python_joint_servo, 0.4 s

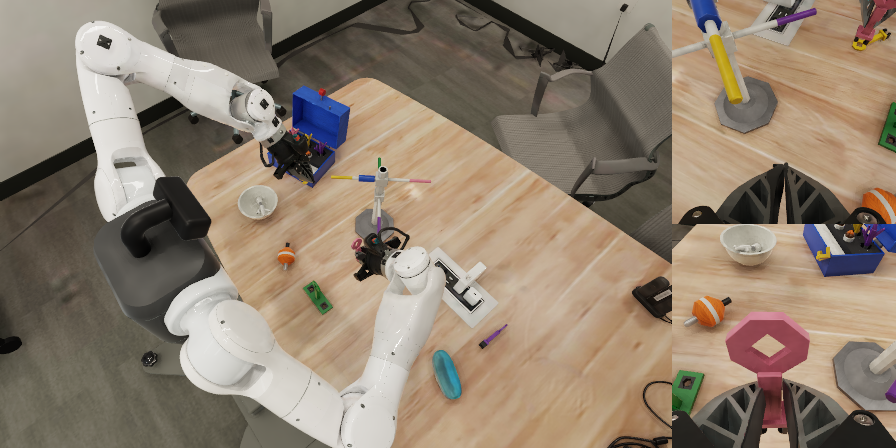R joints -54 -36 53 -100 19 18 74, 385 -104 187, -3 73 -68, 99 11 8, 12. L joints -63 -42 78 -119 -94 15 -23, 396 136 250, 27 -54 -80, -90 -44 0, 0. Camera 44 -447 1146, 31 41 -86, 79 -61 0
right.servo_j([-0.950, -0.632, 0.932, -1.749, 0.330, 0.309, 1.300])
right.gripper.move(0.012)
left.servo_j([-1.095, -0.736, 1.354, -2.074, -1.637, 0.260, -0.404])
left.gripper.move(0.000)

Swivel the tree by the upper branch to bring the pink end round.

right.gripper.move(0.000)
left.servo_j([-1.013, -0.854, 1.147, -2.104, -2.010, 0.317, -0.081])
left.gripper.move(0.001)
